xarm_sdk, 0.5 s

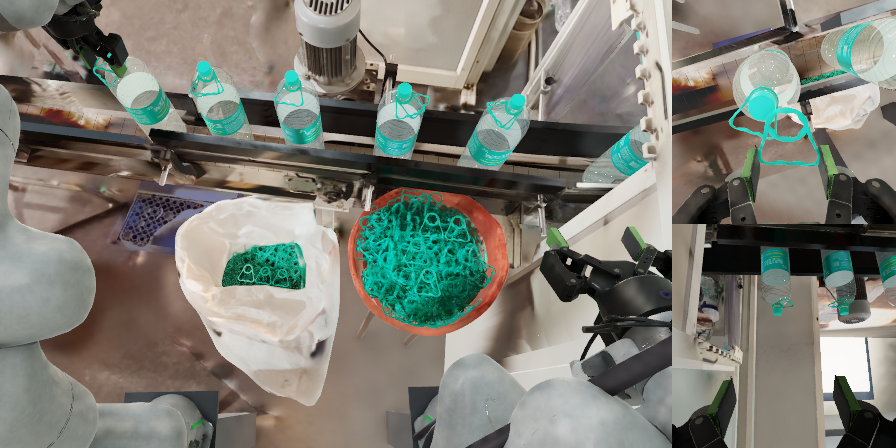R 239 -361 531, 83 -3 -56, 2 100 -2, 88. L 644 372 364, 6 -4 -100, -36 -93 1, 56. Camera 50 -33 1084, 35 -2 -94, -2 -100 1
right.set_servo_cartesian([239.2, -360.8, 531.1, -177.9, 56.0, -179.4])
right.set_gripper_position(850)
left.set_servo_cartesian([644.2, 371.7, 364.4, 179.2, -3.7, -21.3])
left.set_gripper_position(545)

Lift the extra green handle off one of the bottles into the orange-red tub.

left.set_servo_cartesian([534.6, 233.3, 344.4, 180.1, -2.9, -19.1])
left.set_gripper_position(403)
